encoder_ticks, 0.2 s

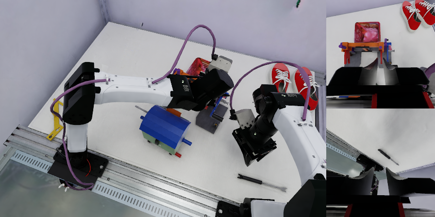R joints 16 78 62 -79 -5 -28, 162 -260 124, -9 6 -99, 69 -72 -11, 40. L joints -59 108 89 -21 -40 -28, 336 -76 181, 85 -19 -49, -21 -98 0, 16. Camera -153 -67 800, 50 17 -85, 33 -94 1
2228,2934,2759,1154,1990,1730,40,1376,3280,3063,1812,1597,1729,16

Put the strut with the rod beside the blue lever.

2265,2907,2684,1193,2063,1619,40,1376,3280,3063,1813,1597,1730,15
